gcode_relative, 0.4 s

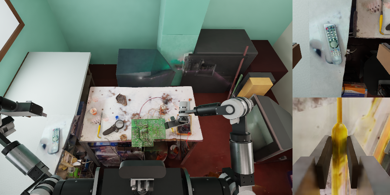R 463 -219 45, 32 8 -94, 26 -97 0, 14. L 345 546 422, 28 0 -96, 1 -100 0, 74. Camera -83 3 1212, 56 -3 -83, -1 -100 2

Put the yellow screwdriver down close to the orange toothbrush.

T1 G91 G1 X0.6 Y0.4 Z52.9 A0.0 B0.0 C0.0 S0.0
